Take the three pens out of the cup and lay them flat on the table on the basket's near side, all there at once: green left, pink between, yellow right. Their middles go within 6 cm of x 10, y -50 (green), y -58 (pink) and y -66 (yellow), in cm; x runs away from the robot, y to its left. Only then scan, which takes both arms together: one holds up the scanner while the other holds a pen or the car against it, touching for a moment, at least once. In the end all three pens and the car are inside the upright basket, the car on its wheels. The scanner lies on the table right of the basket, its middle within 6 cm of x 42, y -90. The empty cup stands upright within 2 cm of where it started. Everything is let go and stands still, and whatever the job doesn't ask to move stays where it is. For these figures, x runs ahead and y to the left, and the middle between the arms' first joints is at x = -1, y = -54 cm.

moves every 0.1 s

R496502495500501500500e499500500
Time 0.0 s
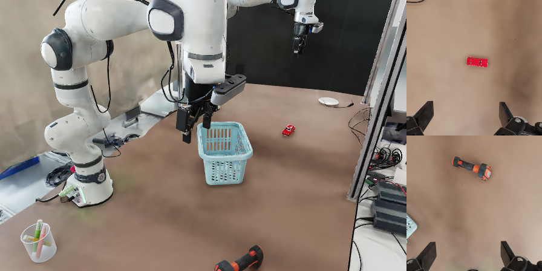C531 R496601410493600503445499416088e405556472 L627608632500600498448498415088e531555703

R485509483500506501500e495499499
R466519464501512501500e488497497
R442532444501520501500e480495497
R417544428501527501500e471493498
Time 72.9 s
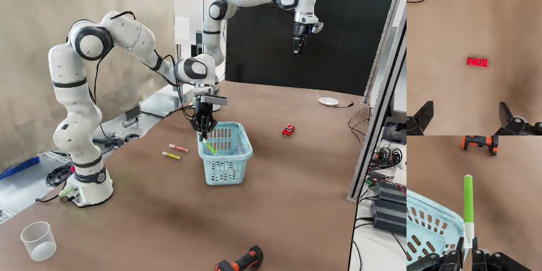C531 R499661505496582443416466457015e403555496 L627608632500600498448498415088e531555703

R505504496
R504503498
R503503499
R503503499
R503503499
R503503498
R503503498
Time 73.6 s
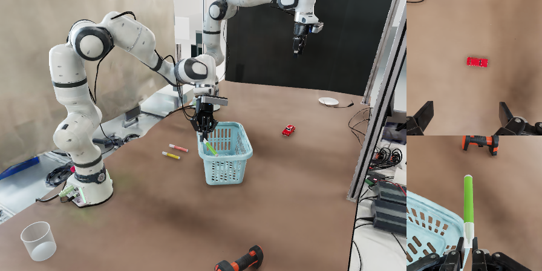C531 R500661504496582443416467457015e403555496 L627608632500600498448498415088e531555703

R502503498
R501503498
R501503499
R501502498
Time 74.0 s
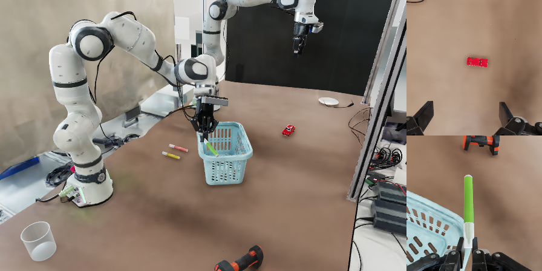C531 R500662504497583444416468457015e404555496 L627608632500600498448498415088e531555703

R500502498
R500502498
R500501498
R500501498
R500501498
R500501498
R500501498
R499501498
R499501499
R498501499
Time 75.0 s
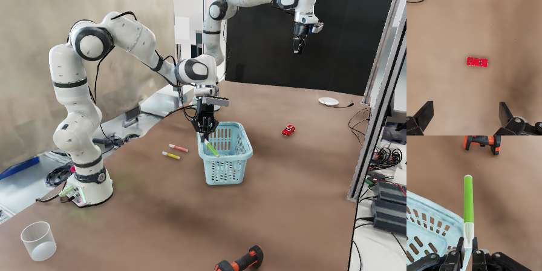C531 R501662504497583444416467456015e404555496 L627608632500600498448498415088e531555703

R498501500
R498501499
R493502510500498499490 L500503500500502500492
R488502521501496498490 L500507500500504500492
R482503533501494497490 L501510500500505500494
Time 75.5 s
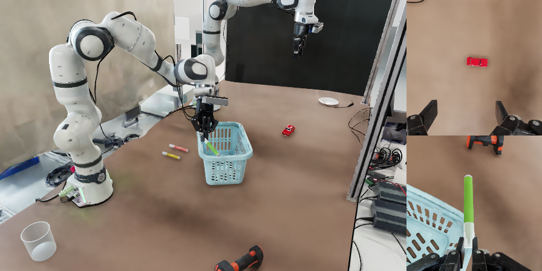C531 R501662507499583445417468453015e403555496 L627608632500600498447498415080e531555703

R477502541502493496490 L501512500500506500500
R474500541502494495490 L502513499500506500500
R471499540502495495490 L502514499500507499500
R470498539503495495490 L503516499499508499500
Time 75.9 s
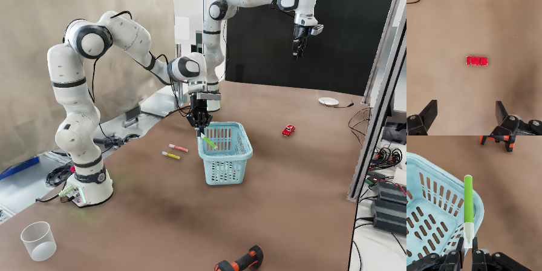C531 R496663521507584446421471445015e400555498 L627611632500600498443499418080e531555703

R470499540503495495490 L503517499499509499500
R475499529502497496490 L502514499500508499500
R475500529502497496490 L502514500500508499500
R475501531503497495490 L502514500500508499500
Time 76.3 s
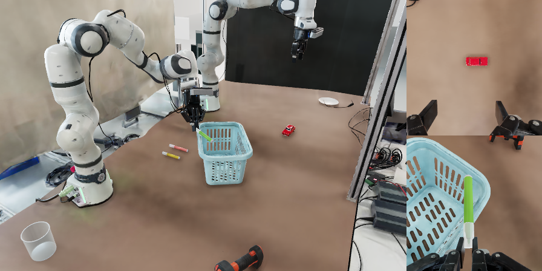C531 R491663532514584448425475439015e396554500 L627614632500600498438499422080e531555703

R473501537504496495490 L502516499499509499500
R476500528503498496490 L502514500500507499500
R475500529503497496490 L502515500500508499500
R475500531503497496490 L502516500500509499500
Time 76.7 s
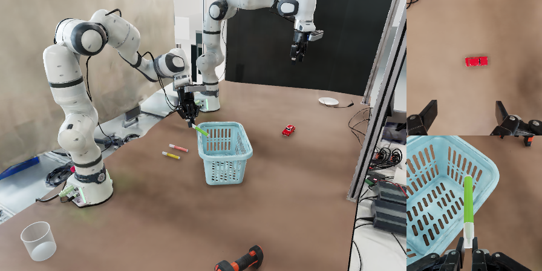C531 R486664543520585451428479434015e394554501 L628617631499600499433499426080e531555703

R474501536504496496490 L503518500499510499500
R477501528503498496490 L502516500500508499500
R477501529503497496490 L502516500500508499500
R477501531503497496490 L502516500500509499500
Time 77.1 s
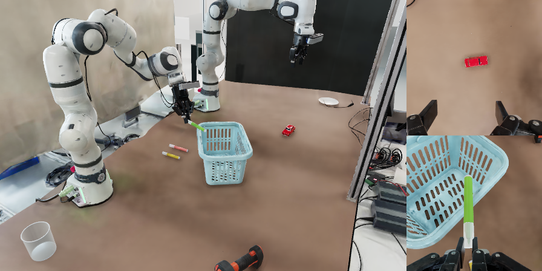C531 R481664554526585455432483429015e393554502 L628621631499600499428499431080e531555703

R476501536503496496490 L503518500500510499500
R480501528503497496490 L503515500500508499500
R480502530503497496490 L503516500500508499500
R482502533503496496490 L503517500500509499500
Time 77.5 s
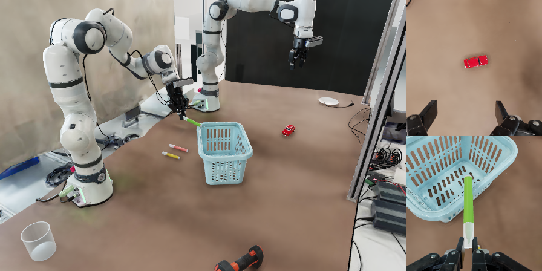C531 R475664564531586459436487425015e391554503 L628624631499600499423499436080e531555703

R481502538503495496490 L503518500500510499500
R485503531502496496490 L503516501500508499500
R485503534503496497490 L503516501500508499500
R485503538503496497490 L503517501500509499500
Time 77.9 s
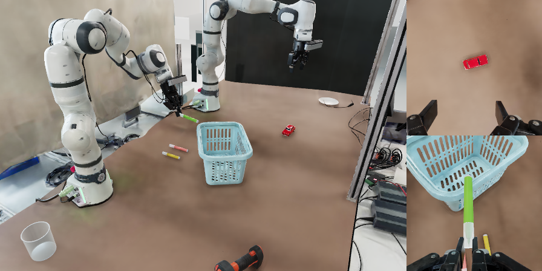C531 R469665574536585463441490420015e391554505 L628628631499600499419499442080e532555703

R483503544504495497490 L503518501500510499500
R486503536503497497490 L503515501500508499500
R486507537503497497490 L503516501500508499500
R486510538503496497490 L503517501500509499500
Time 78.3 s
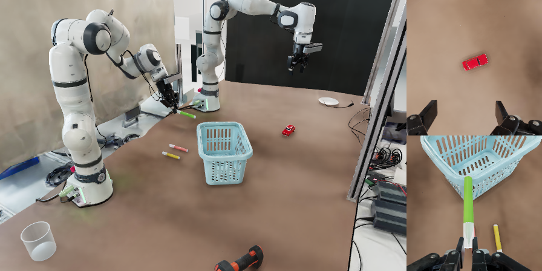C531 R465665585542585468446494416015e394555507 L628632631499600499415498447080e532555703

R485514543504496498490 L503518501500510499500
R487512535503497499490 L503516501500508499500
R490521532503498499490 L503516501500508499500
R493529529503499499490 L503517502500509499500
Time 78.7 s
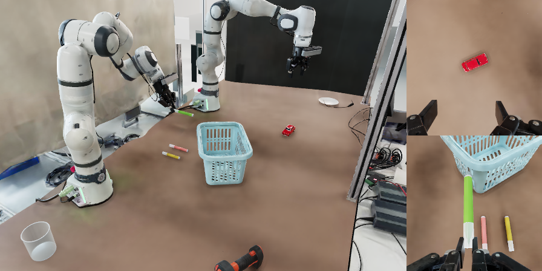C531 R461669594546584472451497413015e400557510 L629635630499600499411498454080e533555702

R494537530503498499490 L503518502500510499500
R494532524 L503515502500508499500
R498536519 L503516502500508499500
R502539514 L503516502500509499500
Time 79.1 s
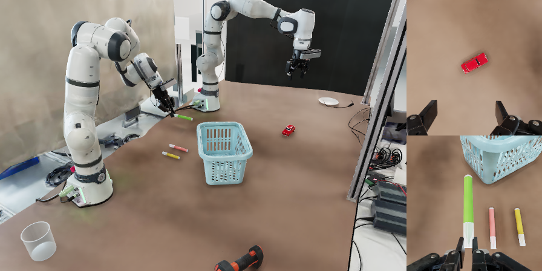C531 R459679600548584474454499411015e408561515 L629639630499600499408498460080e534555702

R505544512502502500490 L503518502500510499500
R503537510502502500490 L503515502500508499500
R503539509502502501490 L503516502500509499500
R504540508502503501490 L503517502500509499500
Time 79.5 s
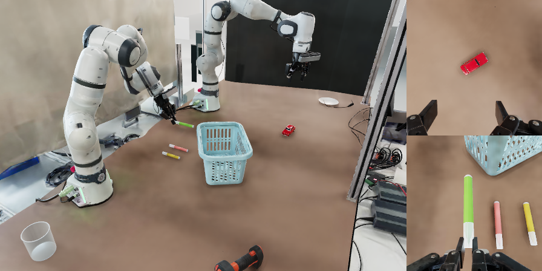C531 R461691601547584475455498411015e416567520 L629643630499600499406498467080e534556701

R505543508502503500490 L503519502500510499500
R505547508502503500490 L504523502500512499500
R505550508502503500490 L504526502500514499500
R503536508502503500490 L503521503500511499500
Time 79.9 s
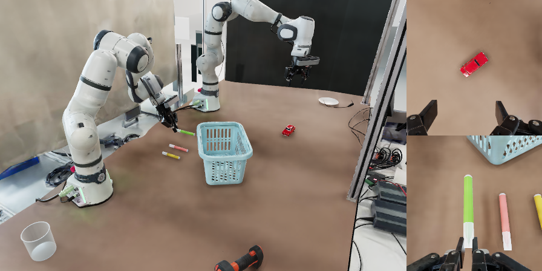C531 R462707601547584474455498411015e422573525 L630649630498600499402498478080e536556701

R504530508502502500490 L503521503500511499500
R504524508502502500490 L503522502500512499500
R506520506502502500490 L503524502500514499500
R506519504502503500490 L503527502500515499500
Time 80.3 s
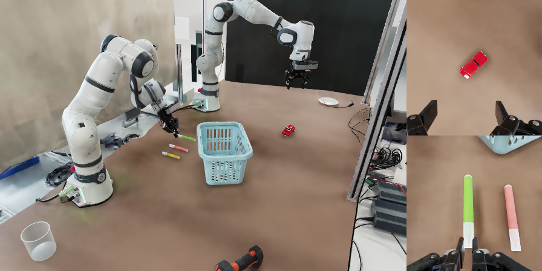C531 R463713601547584474455498411015e426578528 L630653630498600499401498487080e537557700

R504515504503503500490 L503529502501516499500
R503512505503502499490 L503529502501516499500
R501506505502502499490 L503529502501516499500
R501502505502502499490 L504528502501516498500
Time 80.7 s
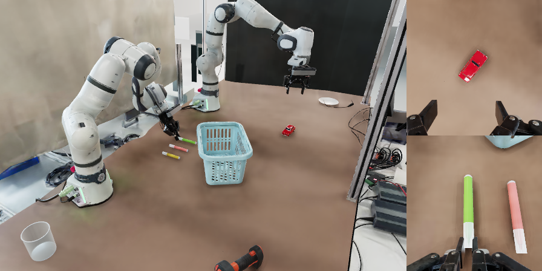C531 R464717601547585474455498411015e428580529 L630661629498600499400498501080e539558698

R500500505502502499519 L504528502501516498500
R501498505502502499519 L504528503500516498500
R499487505502503499519 L503528503500516499500
R497476506502503499511 L503528503501516499500
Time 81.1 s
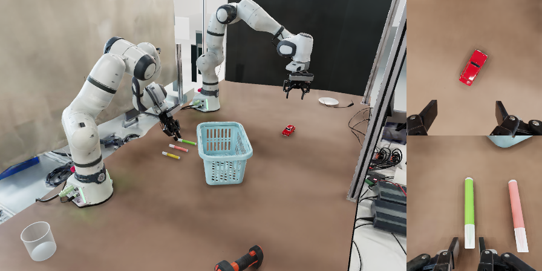C531 R464716602547585475455499411033e427580529 L631668629498600499401498515080e542559697

R495462506502503499500 L503527503501516499500
R493450503 L503527502501516498500
R494441499 L503525502501515498500
R495437495 L503523503501514498500
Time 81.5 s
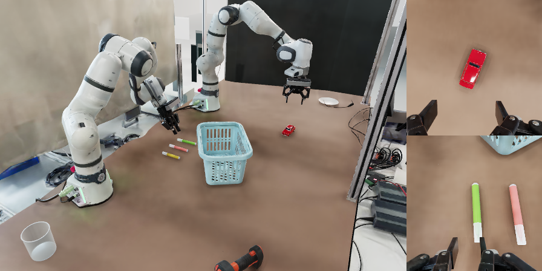C531 R463706606547585477454501411034e424576527 L632675629499600500404499529080e544561695

R496439492 L502521503500512499500
R496441489 L502519503500512499500
R496443487 L502518503500511499500
R495443486 L502518503501511499500
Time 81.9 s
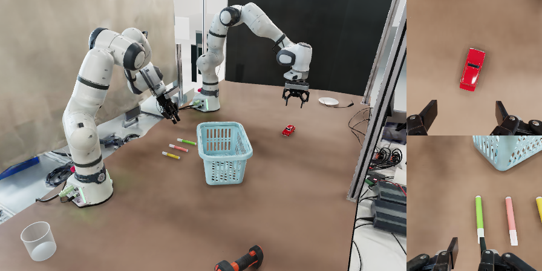C531 R463690608547585477454502411034e418569522 L632680629498600499407499538080e546562694

R495457485 L502514503501508499500
R497457484497501501500 L502514503501508498500
R499456482497500502500 L502514503500509498500
R501451482497500503500 L502516503500510498500
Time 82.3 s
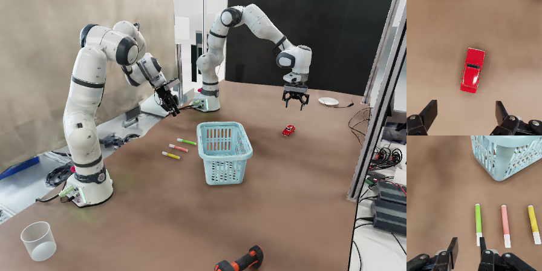C531 R463679607547585477454501411034e412564518 L632684629499600500410499544080e548563694

R501459484498501502500 L501513503500508499500
R504457484497501502500 L501513503501507499500
R505456484497500503500 L501512503501507499500
R508452483497500505500 L502512503501508499500
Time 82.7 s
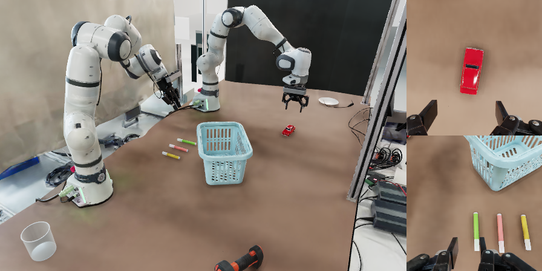C531 R466667604546585476455499411034e407560514 L632686629499600500413499549080e549564693

R506460486497500504500 L502510503500507499500
R508459484497500504500 L502511503500507499500
R509460484497500505500 L502512503500507499500
R510459483496499506500 L501512503501507499500
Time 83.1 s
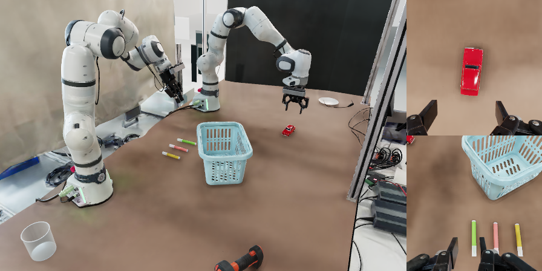C531 R470657601544586475457496410034e403558511 L633689629499600500415499553080e550565693

R507467486497500505500 L501510503501506499500
R505470487497500504500 L501509503501506499500
R502475488498500504500 L501508502500505499500
R501477488498500504500 L501507503500505499500
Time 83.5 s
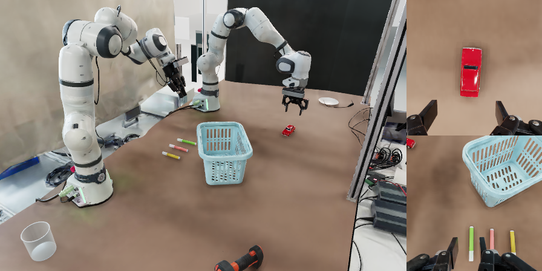C531 R474649599542587474458493409034e402557510 L633691629499600500417499556080e551565692

R501478489498500504500 L501507503500504499500
R500481490498501504500 L501506503500504499500
R499483491498501504500 L501506503500504499500
R498485491498501504500 L501507503501504499500
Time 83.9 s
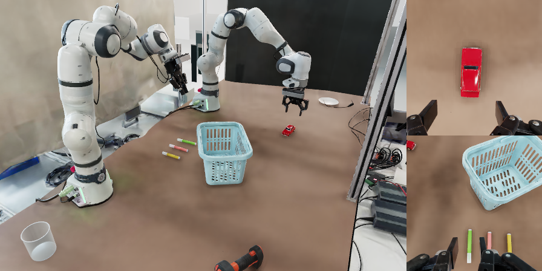C531 R476645598541587473459491409034e401557509 L633691629499600500418499557080e552566692

R498486491498501504500 L501507503501504499500
R498486491499501504500 L501507503501504499500
R498486492499501503500 L501507502500504499500
R497488492499501503500 L501506502500504499500
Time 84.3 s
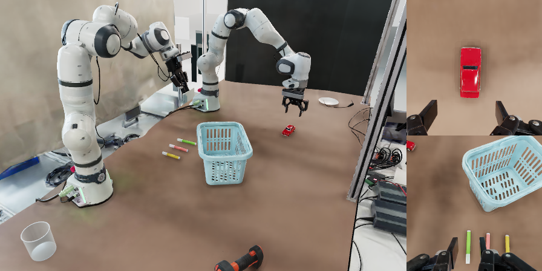C531 R477642597540587473460490409034e401557509 L633692629499600500419499558080e552566692

R496490492499501503500 L501505502500504499500
R494492493499501503500 L501504503500503499500
R494494493499502503500 L501503503
R494494493499502502500 L501503503
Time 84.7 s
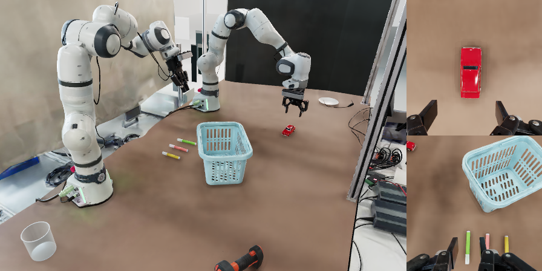C531 R478641597540587472460489409034e401557509 L633693629499600500419499559080e552566692

R494494493 L500503503
R494495494 L500503503
R494495494 L500503503
R494495494 L500503503
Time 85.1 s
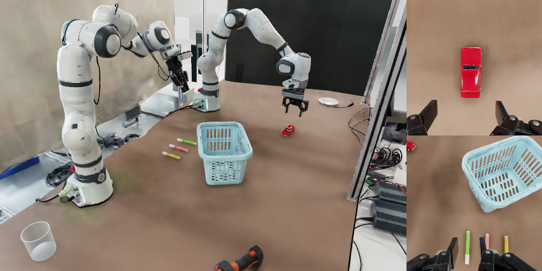C531 R478641597540587472460489409034e401557509 L633693629499600500420499560080e552566692

R494495494 L500503502
R494495494 L499502502
R495495495 L499502501
R496495496
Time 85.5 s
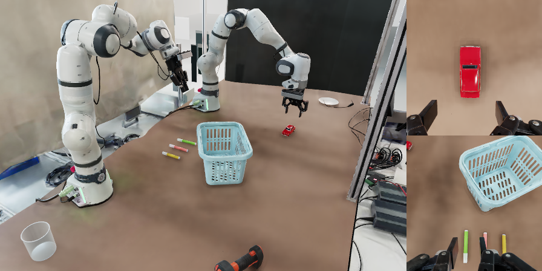C531 R477640596538588471459488410034e400557508 L633693629499600500420500560080e552566692

R497497498
R498499499
hold
hold
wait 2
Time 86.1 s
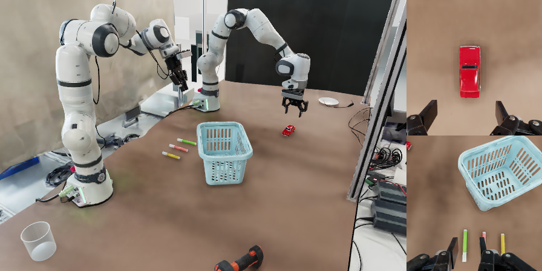C531 R476639595538588471459488410034e400556508 L633694629500600500420500561080e552566692

R501502499e501500500
R504502497500499501500e502500500
R509503494499499503500e504501499
R514505490499498504500e506501499
